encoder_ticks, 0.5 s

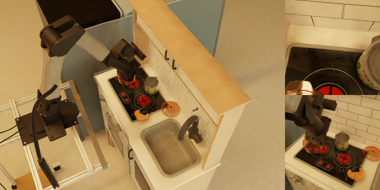R joints 11 110 51 5 3 4, 389 72 50, 59 7 -81, 11 -99 0, 3. Camera 24 -766 1139, 27 54 -80, 89 -45 0
2177,3296,2624,2109,2081,2091,3

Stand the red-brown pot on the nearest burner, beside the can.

2140,3342,2665,2096,2079,2087,0
